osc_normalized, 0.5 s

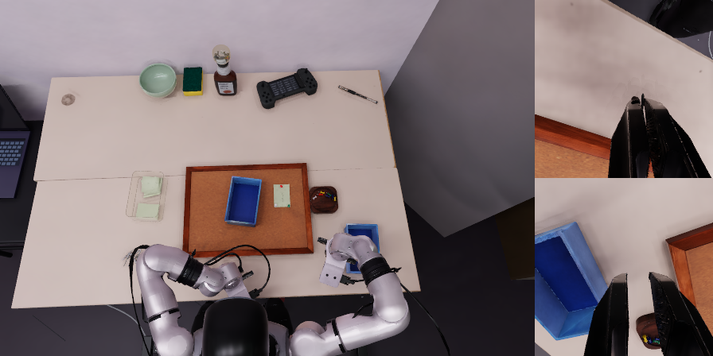R 221 -240 105, 0 -1 -100, 34 94 -1, 16. L 162 41 43, -2 1 -100, -46 89 2, 2. Camera 67 -46 1130, 35 -2 -94, -3 -100 1

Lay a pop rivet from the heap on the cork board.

[0.000, 0.000, 0.000, 0.000, 0.000, 0.000, 0.62, -0.026, -0.183, -0.145, -0.004, -0.006, 0.089, 1.00]
